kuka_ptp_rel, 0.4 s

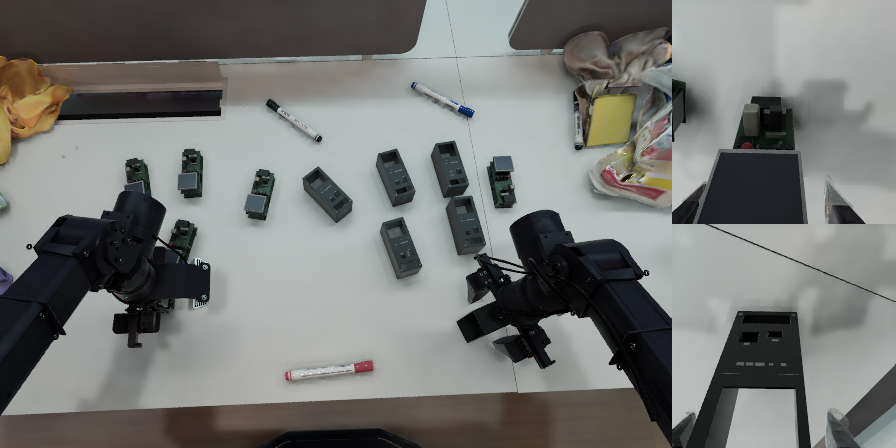R joints 6 92 66 -65 -12 73, 265 -239 74, -8 20 -98, -92 -38 0, 63. L joints -9 101 76 -65 -12 78, 320 287 69, 0 19 -98, -100 -4 -1, 58. Camera 158 -3 756, 38 -2 -93, -3 -100 1

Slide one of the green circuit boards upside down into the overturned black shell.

R: PTP_REL {A1 20.43, A2 0.20, A3 -2.60, A4 1.15, A5 29.78, A6 20.97}
R: GRIP(63.4)
L: PTP_REL {A1 18.03, A2 2.16, A3 -1.73, A4 -0.22, A5 31.11, A6 19.19}
L: GRIP(58.0)
